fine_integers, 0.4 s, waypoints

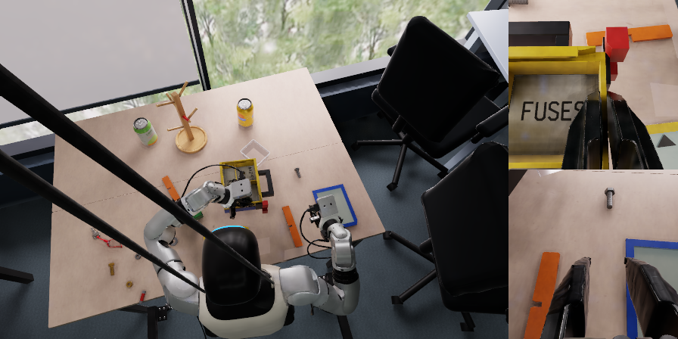R 244 -253 99, 82 18 -54, 21 -98 -1, 27. L 274 -48 111, -2 -72 -69, -100 -2 5, 4. Camera -87 -39 1041, 46 -3 -89, -11 -99 -2
24421,-25328,9948,-26538,-2768,-14481,2661,27391,-4752,11148,17731,-16919,7058,395

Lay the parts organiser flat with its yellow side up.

24434,-25344,9954,-26535,-2771,-14482,2680,27364,-3403,10295,14090,-19341,6041,0
